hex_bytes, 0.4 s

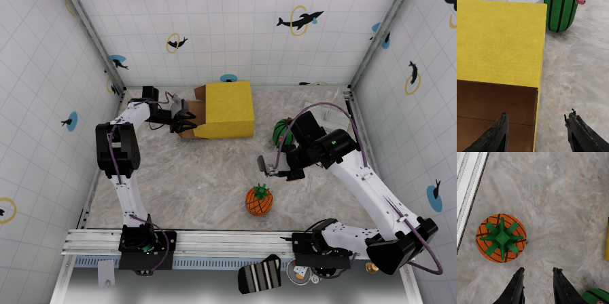R 112 698 336, -54 84 10, -21 -26 94, 23. L -166 805 610, 89 44 12, 16 -4 -99, 45. Camera 946, -3 87 50, 100 3 0

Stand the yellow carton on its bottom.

7F488778E66496DA86D797F881580F7FC8127FD826
